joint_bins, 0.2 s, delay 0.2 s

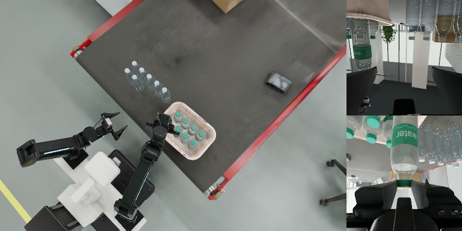R joints 21 104 101 -28 -5 -3, 501 -38 338, 74 38 -55, -45 89 1, 27. L joints -19 61 14 43 -6 0, 332 152 236, 97 -22 -11, 22 98 -1, 84. Camera 345 -237 1488, 16 16 -97, 71 -71 0

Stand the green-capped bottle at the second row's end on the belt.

128 137 147 116 112 118 0 124 151 146 135 132 129 255
